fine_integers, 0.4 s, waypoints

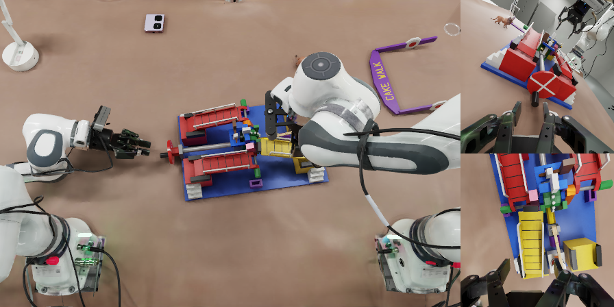R 270 -160 185, 0 -3 -100, 100 0 0, 74. L 290 302 52, -9 -93 -35, -83 -12 54, 38. Camera -94 15 1027, 35 1 -94, 1 -100 -1
26979,-16025,18523,22087,21986,-373,7410,28955,30185,5189,17038,-9912,5762,3768

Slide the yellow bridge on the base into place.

27003,-16004,18452,22129,21993,-389,7400,28147,30219,6058,16973,-10032,6054,3759
